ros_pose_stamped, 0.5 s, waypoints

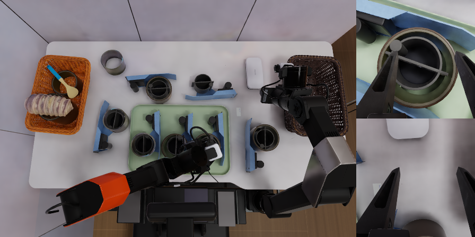R 392 -315 98, 45 -2 -89, -5 -100 -1, 57. L 190 -100 84, 31 -65 -69, -93 -36 -8, 59. Camera 145 4 847, 20 1 -98, 1 -100 -1
right_pose: {position: {x: 0.3921, y: -0.3148, z: 0.0982}, orientation: {x: 0.972, y: -0.027, z: 0.233, w: 0.003}}
right_gripper: {position: 0.0567}
left_pose: {position: {x: 0.1902, y: -0.1004, z: 0.0844}, orientation: {x: 0.749, y: -0.534, z: 0.343, w: 0.189}}
left_gripper: {position: 0.0586}

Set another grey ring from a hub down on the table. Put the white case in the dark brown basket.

right_pose: {position: {x: 0.4669, y: -0.2990, z: 0.0781}, orientation: {x: 0.961, y: -0.008, z: 0.275, w: 0.001}}
right_gripper: {position: 0.0758}
left_pose: {position: {x: 0.2198, y: -0.0123, z: 0.1030}, orientation: {x: 0.790, y: -0.475, z: 0.343, w: 0.179}}
left_gripper: {position: 0.0677}
